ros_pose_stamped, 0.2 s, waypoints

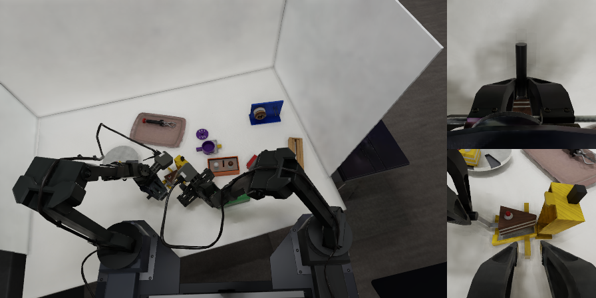R 240 140 43, 57 58 -57, 72 -70 1, 24. L 209 238 49, 9 -10 -99, 71 71 -1, 10. Camera -118 6 942, 47 -2 -88, -5 -100 -1
right_pose: {position: {x: 0.2395, y: 0.1404, z: 0.0431}, orientation: {x: -0.817, y: -0.346, z: -0.426, w: 0.177}}
right_gripper: {position: 0.0240}
left_pose: {position: {x: 0.2093, y: 0.2377, z: 0.0489}, orientation: {x: 0.382, y: 0.921, z: -0.031, w: 0.061}}
left_gripper: {position: 0.0099}

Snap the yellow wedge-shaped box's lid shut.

right_pose: {position: {x: 0.2396, y: 0.1407, z: 0.0340}, orientation: {x: -0.817, y: -0.346, z: -0.426, w: 0.177}}
right_gripper: {position: 0.0242}
left_pose: {position: {x: 0.2094, y: 0.2379, z: 0.0490}, orientation: {x: 0.382, y: 0.921, z: -0.031, w: 0.061}}
left_gripper: {position: 0.0000}
